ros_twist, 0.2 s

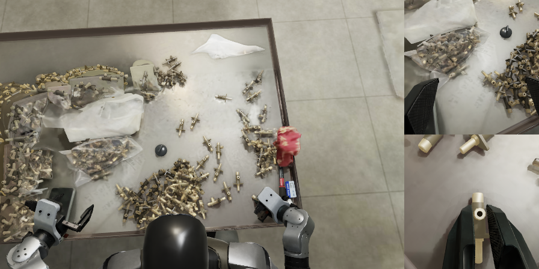R 153 -219 13, 47 48 -74, 71 -70 0, 12. L 161 272 206, 73 -33 -60, -39 -92 3, 82. Camera 61 -49 985, 31 -1 -95, -7 -100 -1

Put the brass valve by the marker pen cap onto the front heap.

right_twist: {linear: {x: 0.001, y: -0.005, z: 0.086}, angular: {x: 0.00, y: 0.00, z: 0.00}}
right_gripper: {position: 0.000}
left_twist: {linear: {x: 0.000, y: 0.000, z: 0.000}, angular: {x: 0.00, y: 0.00, z: 0.00}}
left_gripper: {position: 0.082}
